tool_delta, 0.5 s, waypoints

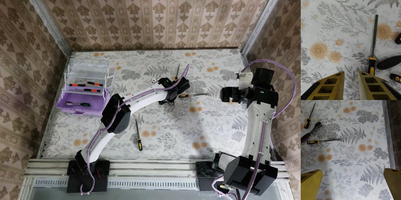R 341 728 424, 2 82 56, 100 -1 -2, 93. L 22 884 514, -18 86 48, 89 -7 46, 18. Camera 954, -4 87 49, 100 5 0

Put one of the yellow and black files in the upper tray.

R500500500500500500501 L477547490498518519499
